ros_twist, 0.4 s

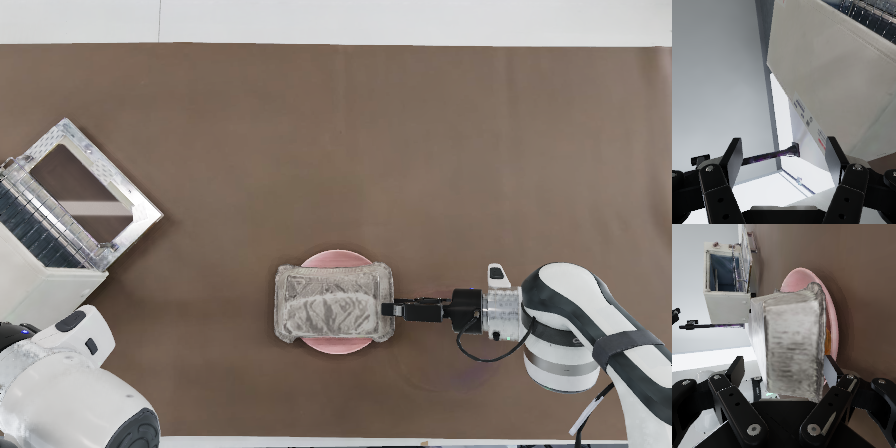R 391 -94 83, 2 94 -35, 2 -35 -94, 84. L 390 470 340, 27 87 -42, -12 -40 -91, 70. Camera 451 -3 874, 11 1 -99, 0 -100 0

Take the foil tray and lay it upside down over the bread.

right_twist: {linear: {x: 0.000, y: -0.044, z: -0.007}, angular: {x: 0.01, y: 0.00, z: 0.00}}
right_gripper: {position: 0.084}
left_twist: {linear: {x: 0.000, y: 0.000, z: 0.000}, angular: {x: 0.00, y: 0.00, z: 0.00}}
left_gripper: {position: 0.070}
